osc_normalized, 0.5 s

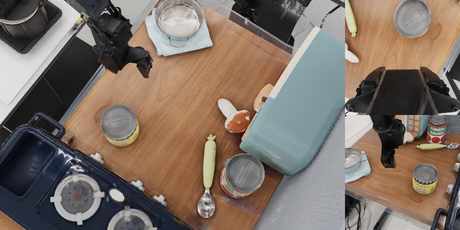R 264 14 110, 27 1 -96, -90 -36 -25, 56. Camera 503 -186 796, -18 24 -95, 80 59 0

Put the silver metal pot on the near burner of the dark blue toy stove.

[0.070, 0.354, 0.006, -0.023, 0.197, -0.022, -0.02]
